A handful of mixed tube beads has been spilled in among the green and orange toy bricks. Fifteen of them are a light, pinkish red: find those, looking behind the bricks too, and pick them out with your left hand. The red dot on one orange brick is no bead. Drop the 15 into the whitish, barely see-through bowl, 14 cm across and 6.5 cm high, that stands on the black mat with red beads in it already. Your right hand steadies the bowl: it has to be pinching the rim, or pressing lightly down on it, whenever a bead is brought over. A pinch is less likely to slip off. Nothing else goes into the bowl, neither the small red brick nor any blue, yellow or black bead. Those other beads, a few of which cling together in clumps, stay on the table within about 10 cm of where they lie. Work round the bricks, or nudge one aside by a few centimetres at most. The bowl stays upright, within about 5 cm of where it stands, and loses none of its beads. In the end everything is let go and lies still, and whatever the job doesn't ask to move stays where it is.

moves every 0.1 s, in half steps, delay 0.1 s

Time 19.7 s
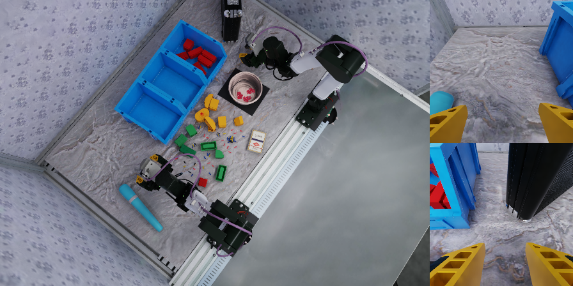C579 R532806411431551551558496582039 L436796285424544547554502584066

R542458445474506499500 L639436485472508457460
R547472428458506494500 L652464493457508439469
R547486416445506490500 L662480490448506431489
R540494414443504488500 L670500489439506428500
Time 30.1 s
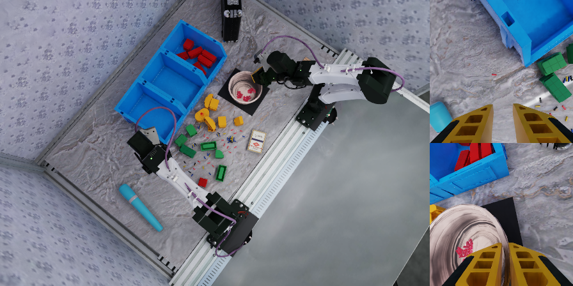C579 R540806383435571526562530572006 L447789296482595524593508536021

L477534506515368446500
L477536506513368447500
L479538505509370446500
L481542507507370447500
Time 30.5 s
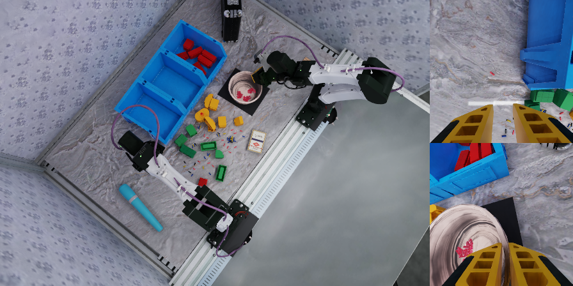C579 R540806383435571526562530572006 L443793297490597523545484588021

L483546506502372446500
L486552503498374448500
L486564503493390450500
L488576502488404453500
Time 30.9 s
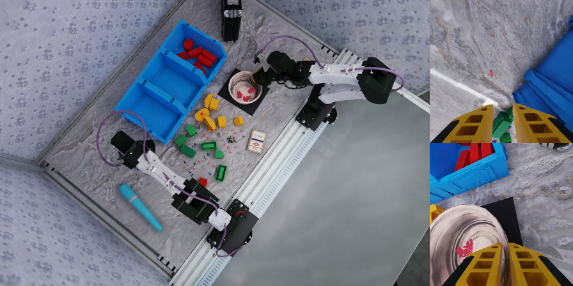C579 R540806383435571526562530572006 L439799298498598521484479596021

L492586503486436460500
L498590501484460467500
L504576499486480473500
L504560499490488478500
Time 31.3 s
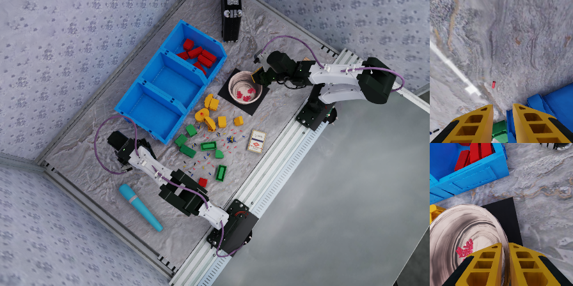C579 R540806383435571526562530572006 L438810299508598516453490588021

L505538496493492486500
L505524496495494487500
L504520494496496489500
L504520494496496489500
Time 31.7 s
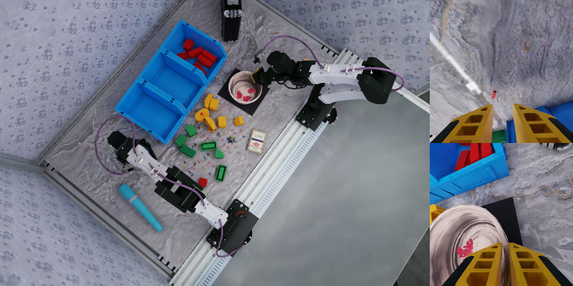C579 R540806383435571526562530572006 L437814300511598514450493587021

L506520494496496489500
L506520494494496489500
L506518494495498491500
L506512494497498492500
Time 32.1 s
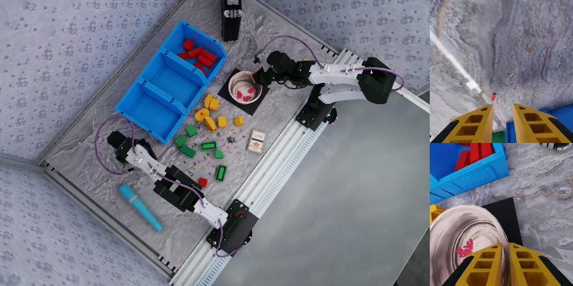C579 R540806383435571526562530572006 L438815300512598514450494586021

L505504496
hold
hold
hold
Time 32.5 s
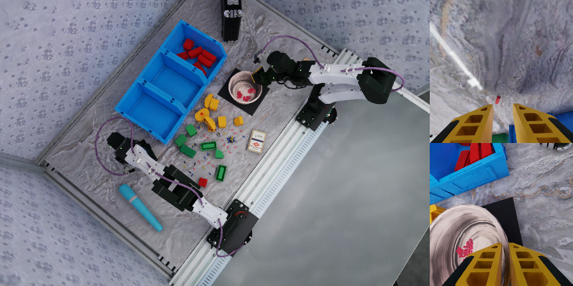C579 R540806383435571526562530572006 L438817299516598513449497586021

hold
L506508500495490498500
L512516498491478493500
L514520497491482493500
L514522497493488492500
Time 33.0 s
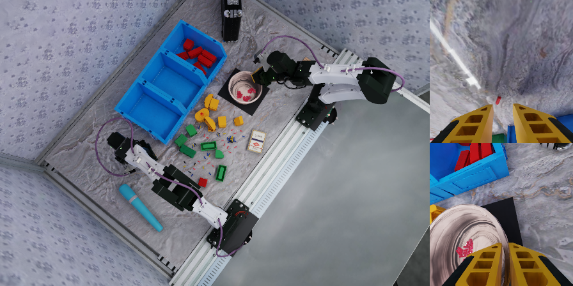C579 R540806383435571526562530572006 L439817299516598512444499583021

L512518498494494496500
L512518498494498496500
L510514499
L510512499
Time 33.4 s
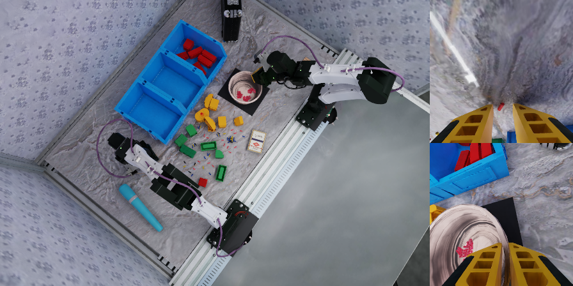C579 R540806383435571526562530572006 L439819298518598511440502580021

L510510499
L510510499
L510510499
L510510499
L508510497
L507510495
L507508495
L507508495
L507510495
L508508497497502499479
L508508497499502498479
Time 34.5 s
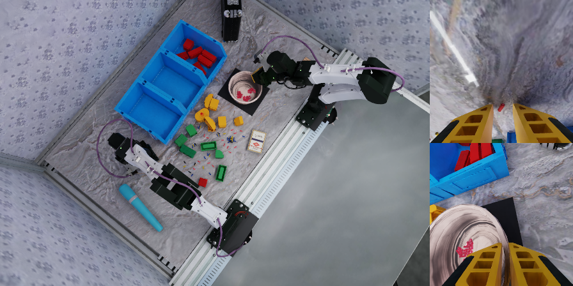C579 R540806383435571526562530572006 L439819298518598511440502580014

L507508495497500499493
L507508495
L507508495
L507508495
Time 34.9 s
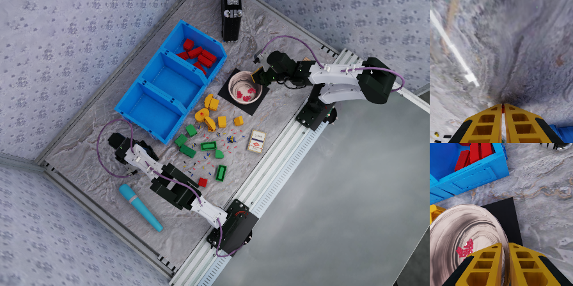C579 R540806383435571526562530572006 L439819299518598511440502580002

L502478495501500504499
L500448494508500510499
L500408494514500521499
L495366498521500529499
L483370506521500531499
L478394510518500528499
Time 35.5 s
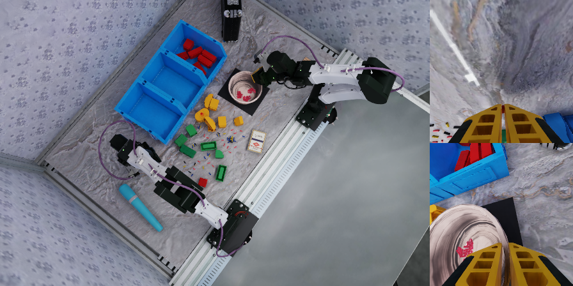C579 R540806383435571526562530572006 L442816297518598512440501580002

L485438505512500517499
L488462502508500510499
L490462501506500511499
L488462502508500510499
L490464501506500511499
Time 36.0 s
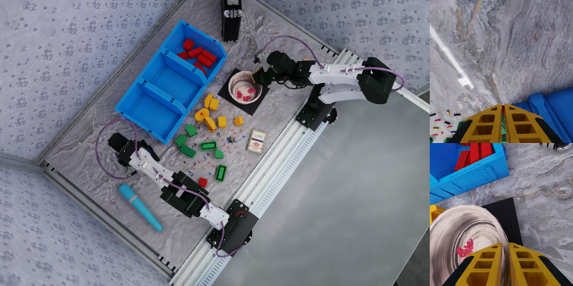C579 R540806383435571526562530572006 L440807298510598517440493580002

L490466501506500511499
L492476503505500507499
L494490502
hold
